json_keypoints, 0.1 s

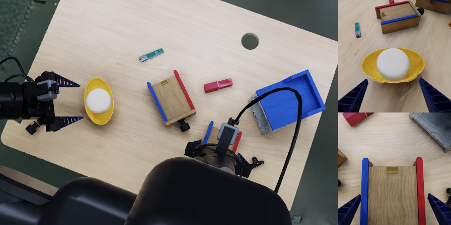R 256 -66 42, 50 0 -87, 0 -100 0, 102. L 238 317 87, 39 -73 -57, -88 -47 1, 82. Camera 118 24 1226, 15 6 -99, 35 -94 0
{"right": {"points": [196.2, -66.7, 145.7, 255.8, -5.2, 41.8, 256.1, -127.4, 41.5]}, "left": {"points": [191.5, 404.7, 154.7, 192.8, 293.3, 86.9, 282.9, 341.7, 86.2]}}

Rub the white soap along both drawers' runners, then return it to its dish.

{"right": {"points": [191.7, -66.6, 158.9, 251.2, -4.9, 54.8, 251.2, -128.1, 54.7]}, "left": {"points": [191.5, 404.8, 154.5, 192.8, 293.3, 86.9, 282.9, 341.7, 86.2]}}
